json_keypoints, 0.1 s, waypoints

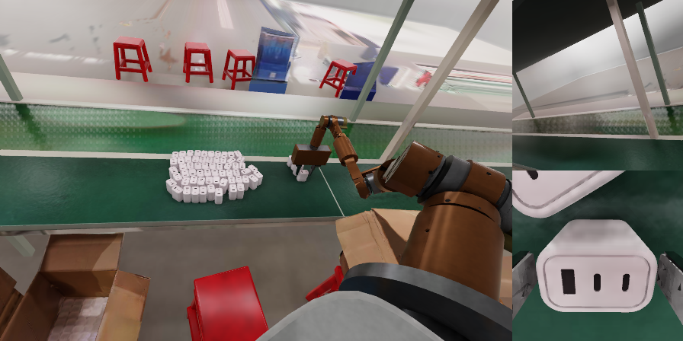R 601 -827 48, 0 0 -100, -51 -86 0, 56. L 691 458 507, 97 0 24, 8 -94 -34, 84. Base. Head -40 45. Camera 150 -35 787, 52 -54 -66, -61 -77 15
{"right": {"points": [600.7, -826.4, 167.7, 620.6, -794.2, 47.7, 582.0, -859.4, 47.8]}, "left": {"points": [574.1, 457.6, 478.1, 694.9, 409.0, 489.3, 686.3, 506.4, 524.2]}, "base": [0.0, 0.0, 0.000], "head": [-0.697, 0.783]}

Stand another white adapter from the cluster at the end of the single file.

{"right": {"points": [600.3, -824.7, 169.6, 619.9, -793.4, 49.7, 582.3, -857.0, 49.6]}, "left": {"points": [574.2, 457.7, 477.6, 695.1, 409.2, 488.6, 686.4, 506.6, 523.5]}}
